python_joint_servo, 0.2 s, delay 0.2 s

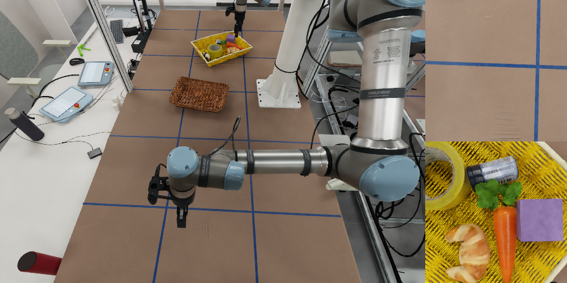R joints 29 -117 128 -61 109 87, 247 -494 131, 0 0 -100, -32 -95 0, 88. L joints -93 -87 -91 -98 -131 -4, 492 879 239, 9 8 -99, 3 -100 -8, 88. Camera 374 1117 1003, 3 -58 -82, -100 -4 -1
right.servo_j([0.508, -2.046, 2.239, -1.057, 1.899, 1.524])
right.gripper.move(0.088)
left.servo_j([-1.624, -1.515, -1.593, -1.712, -2.286, -0.078])
left.gripper.move(0.088)

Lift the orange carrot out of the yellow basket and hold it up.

right.servo_j([0.490, -2.016, 2.166, -1.011, 1.887, 1.531])
right.gripper.move(0.047)
